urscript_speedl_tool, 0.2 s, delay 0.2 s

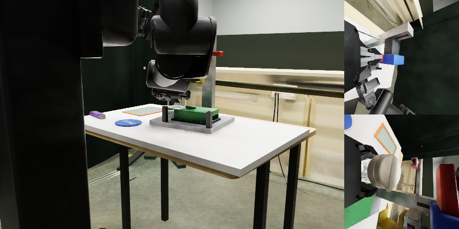R 19 172 1143, 27 37 89, 96 0 -29, 71. L 33 -15 1140, 78 49 -39, -45 0 -89, 0. Camera 276, 0 21 98, 100 0 0

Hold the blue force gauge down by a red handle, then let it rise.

speedl(in_tool([-0.003, 0.001, -0.001, 0.00, 0.00, 0.00]), a=5) # right
rq_move(121) # right
speedl(in_tool([-0.021, 0.000, 0.013, 0.00, 0.00, 0.00]), a=5) # left
rq_move(255) # left
